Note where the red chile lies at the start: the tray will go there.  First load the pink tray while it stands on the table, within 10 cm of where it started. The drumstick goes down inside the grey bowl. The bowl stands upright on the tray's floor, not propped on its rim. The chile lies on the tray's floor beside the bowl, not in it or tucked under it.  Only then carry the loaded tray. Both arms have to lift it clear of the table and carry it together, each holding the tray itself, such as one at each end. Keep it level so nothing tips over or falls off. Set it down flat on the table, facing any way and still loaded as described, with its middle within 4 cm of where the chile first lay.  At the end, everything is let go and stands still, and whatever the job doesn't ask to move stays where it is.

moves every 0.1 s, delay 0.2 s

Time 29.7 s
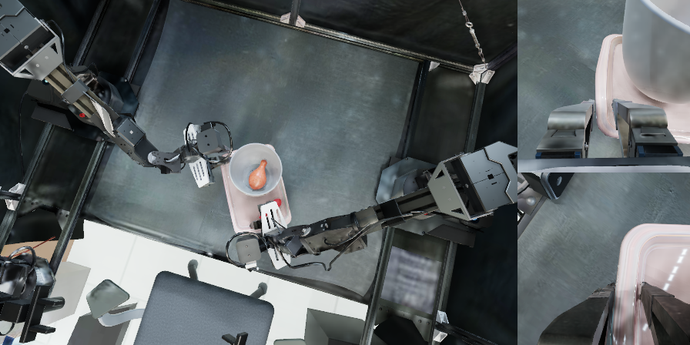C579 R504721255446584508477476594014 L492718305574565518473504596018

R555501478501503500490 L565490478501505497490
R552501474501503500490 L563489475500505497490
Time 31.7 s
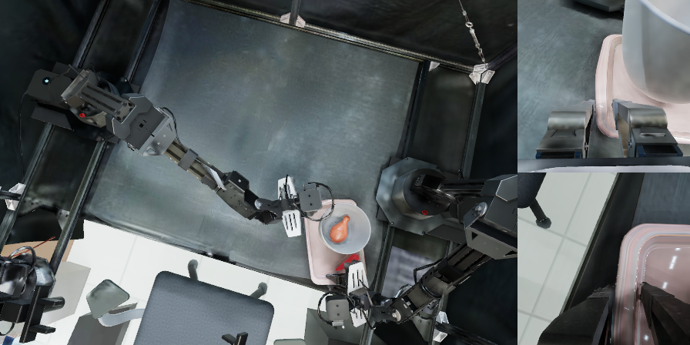C579 R550739223448584514490477597014 L544737274576565508485505599018

R503504502 L503496502502502499490
R502503502 L502497502503501499490
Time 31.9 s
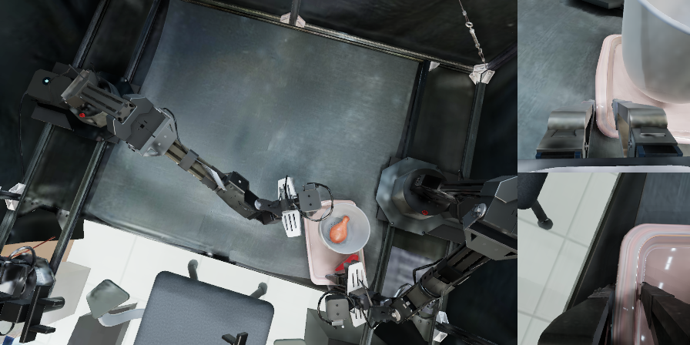C579 R550739223448584514490477597014 L544738274576565508485505599018

R503504502 L502497503503501499490
R503504502 L502496502502502499490
R503504502 L502496501
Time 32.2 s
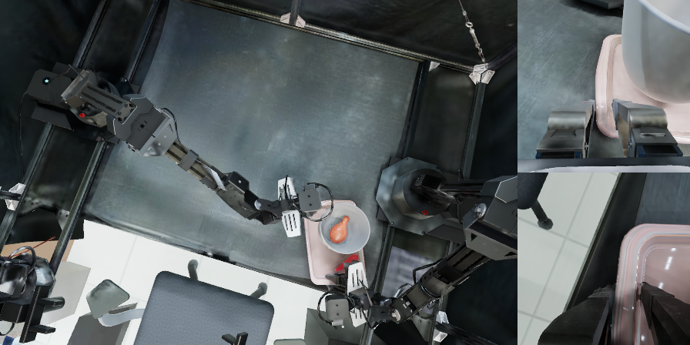C579 R550739223448584514490478597014 L544738274576565508485505599018

R503504502 L502496502
R503504502 L503496503
R502504503 L503495502
R502504503 L502497502
R502503502 L502496502
R503504503 L502496502
R503504503 L502496502
R502503502 L502496502
R502503502 L503496503
R503504501502499500514 L505486503500500498514
R503504501502499500512 L507477504498499497507
R502500500501500500519 L506476503498499497515
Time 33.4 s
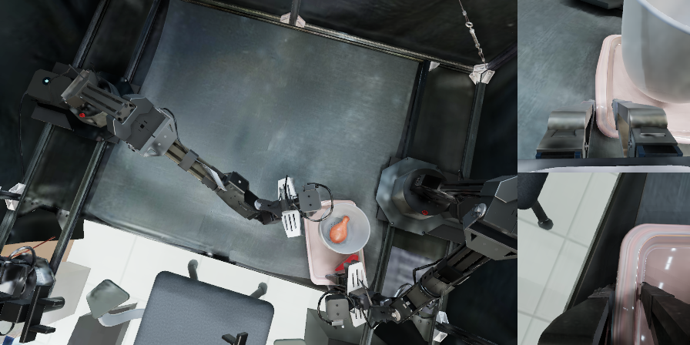C579 R550739223448584514490478597015 L544738274576565508486505599019

R503499500501500499511 L506475503498500497508
R506487497500499499508 L498462499499500497506
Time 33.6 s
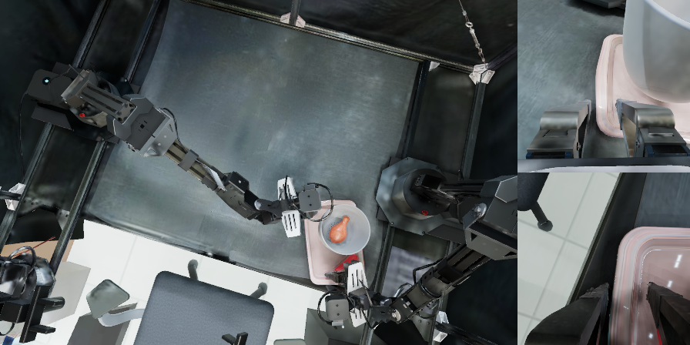C579 R549739223447584514490477597027 L544738274575565508485505599028

R507474494 L491449498499500496500
R507462489499500501500 L479440502498501496500
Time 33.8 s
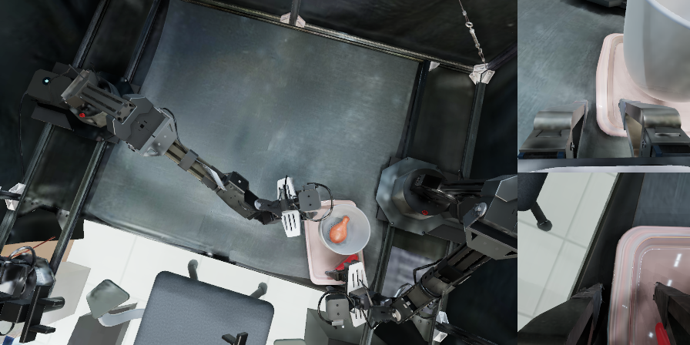C579 R550738223448584514490477597034 L543737274575566508485504599033

R506457487 L468442504498502496500
R502459481499500501505 L457453516498502496500
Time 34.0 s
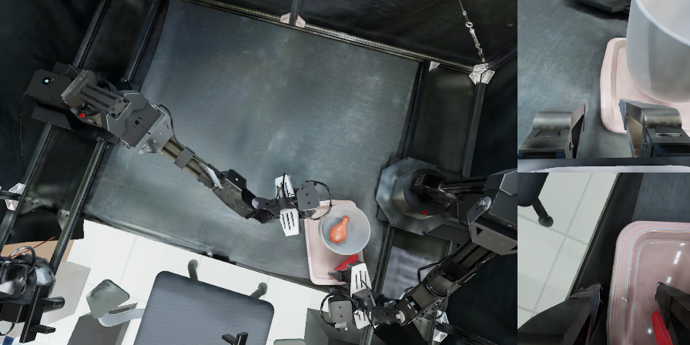C579 R551733221448584514489478597035 L539731275575566509485504599033

R498461476500500501505 L450465526498501497500
R497475482 L447471533499501497505
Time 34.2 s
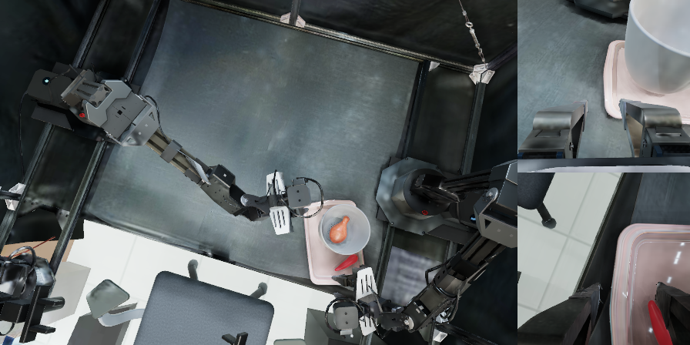C579 R552726219448584513489478597037 L532725277575565508485504599033

R499487491 L447475535500501497505
R500495496 L451478532
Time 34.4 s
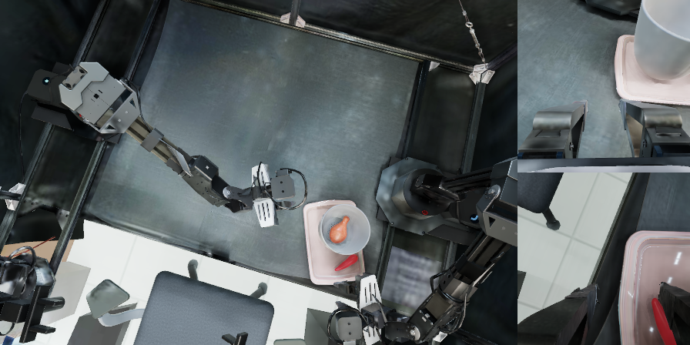C579 R552721215448584514490478597039 L522723283575566508485505599035

R500496497 L457481528
R499498500 L475485516
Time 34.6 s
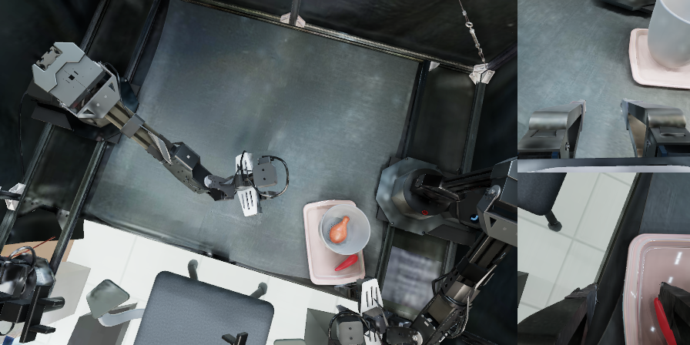C579 R552720215448584514490478597039 L512720289575565508485505599038

R499499502 L490488507
R499499502 L499490501
